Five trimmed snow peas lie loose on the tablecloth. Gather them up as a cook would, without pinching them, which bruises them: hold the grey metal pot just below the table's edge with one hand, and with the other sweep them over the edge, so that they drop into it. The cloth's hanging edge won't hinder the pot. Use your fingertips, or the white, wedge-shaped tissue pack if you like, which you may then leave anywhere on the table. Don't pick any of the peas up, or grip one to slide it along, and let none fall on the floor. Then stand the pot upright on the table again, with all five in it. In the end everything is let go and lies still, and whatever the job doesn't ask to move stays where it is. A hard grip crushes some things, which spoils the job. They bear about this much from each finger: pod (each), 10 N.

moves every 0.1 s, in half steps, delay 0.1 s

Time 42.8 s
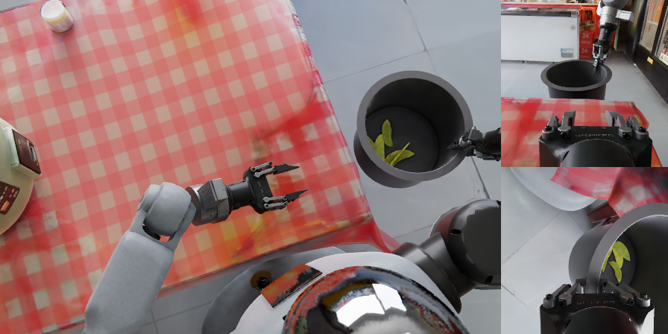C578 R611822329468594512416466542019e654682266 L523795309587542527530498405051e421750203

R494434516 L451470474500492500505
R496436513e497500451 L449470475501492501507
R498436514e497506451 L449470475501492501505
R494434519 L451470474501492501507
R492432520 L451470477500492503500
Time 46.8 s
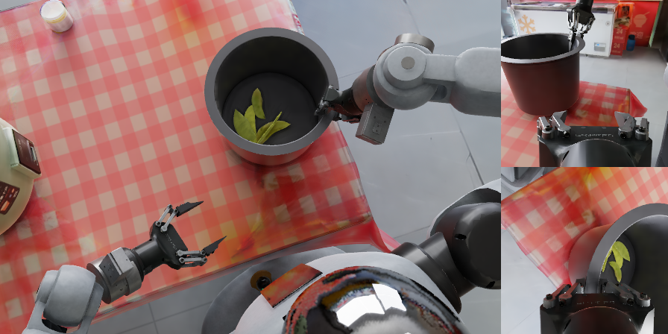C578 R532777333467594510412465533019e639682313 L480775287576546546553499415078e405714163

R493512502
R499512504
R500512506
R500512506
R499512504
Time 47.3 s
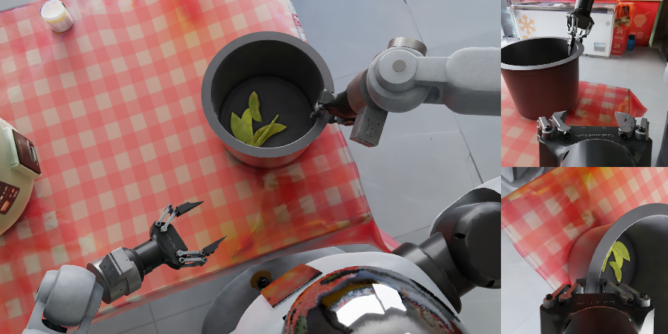C578 R530780332467594510412465533019e637682316 L480775287576546546553499415078e405714163

R500512503
R503510503
R507508501
R507506501
R507506501
R507506501
R507506501
R507506501
R507506501
R507506501499500499514
R507506501499500499514
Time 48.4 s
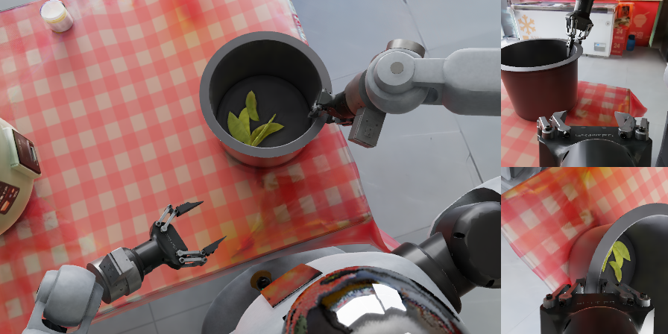C578 R529781333466593511412464533019e636682317 L480775287576546546553499415078e405714163

R507506501499500499513
R506504500499500499505
R503504500
hold
hold
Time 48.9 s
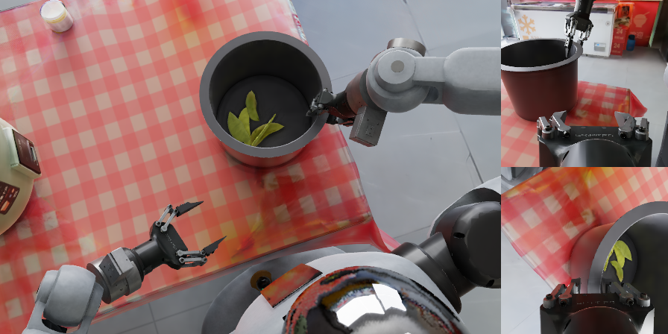C578 R530782333466594510412465533032e637682316 L480775287576546546553499415078e405714163

R506482497500500500511
R513464495500500500511
R517436496501500501522
R522420496501500501516
R521408498503500503524
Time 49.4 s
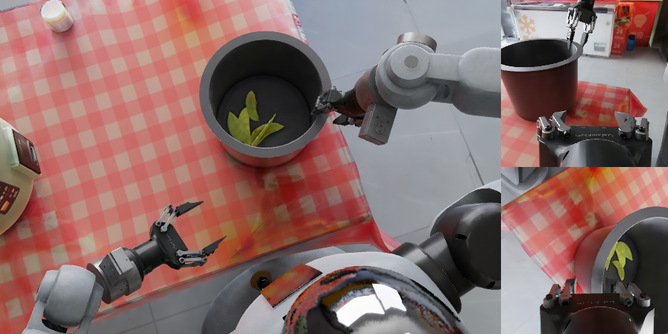C578 R534774331468594509412467533050e640683311 L480775287576546546553499415078e405714163

R523406499503500503517
R511442502504500504511
R500476506
R497496500
R497496503
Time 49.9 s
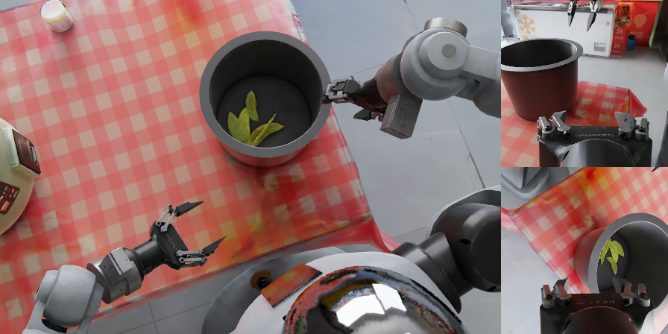C578 R538761330466594510412465533070e646686301 L480775287576546546553499415078e405714163

R499498501
hold
hold
hold
hold
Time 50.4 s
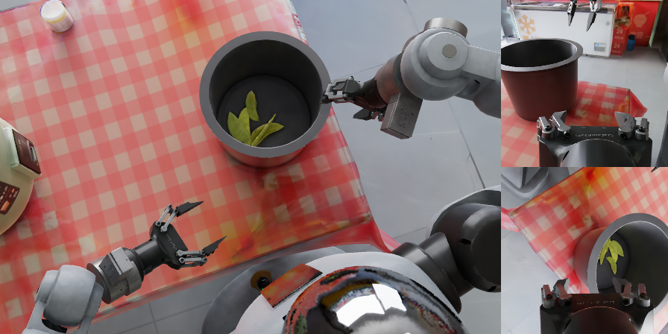C578 R538760331466594510412465533070e646686301 L480775287576546546553499415078e405714163

hold
hold
hold
hold
hold
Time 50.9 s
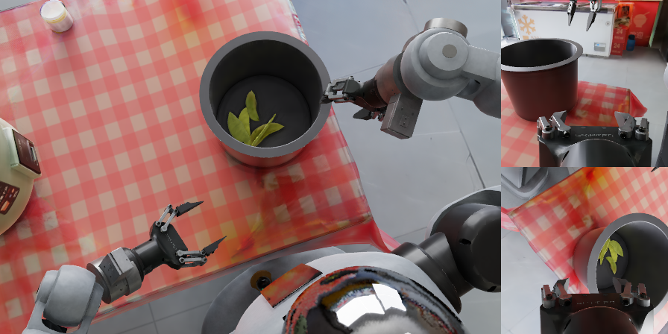C578 R538760331466594510412465533070e646686301 L480775287576546546553499415078e405714163

hold
hold
hold
hold
hold
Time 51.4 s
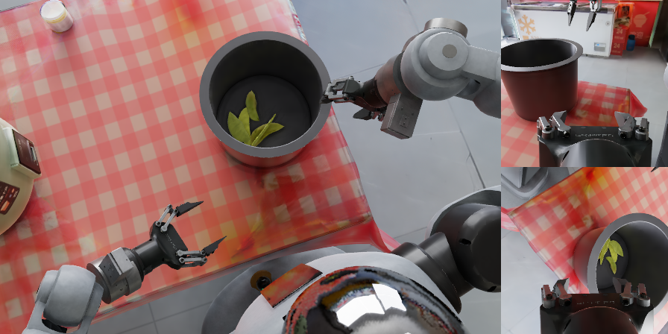C578 R538760331466594510412465533070e646686301 L480775287576546546553499415078e405714163

done
